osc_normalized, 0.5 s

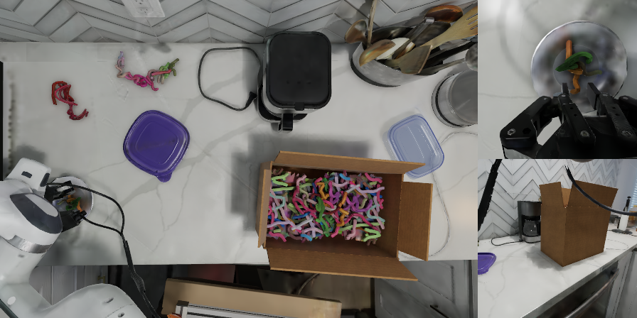R 410 591 43, 0 -2 -100, -52 85 -2, 32. Camera 542 154 967, 3 -2 -100, 15 -99 3

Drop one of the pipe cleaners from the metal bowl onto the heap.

[-0.001, 0.006, -0.074, -0.005, -0.001, -0.026, 0.27]
